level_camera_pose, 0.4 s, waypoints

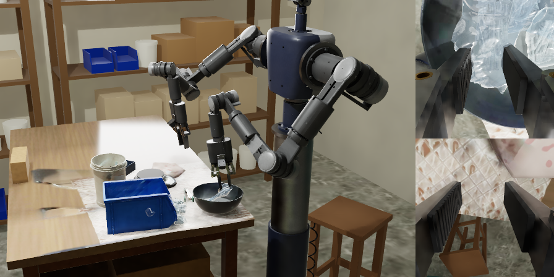R -103 754 1996, 13 99 6, -50 2 86, 38. L 67 823 1715, 14 99 -1, -99 14 -1, 25. Camera 908, 0 34 94, 100 0 0
R474689749513599506450502586038 L517706679514599499401514499025

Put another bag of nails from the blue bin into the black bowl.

R474688749514599506450502586040 L517712679514599499401514499019
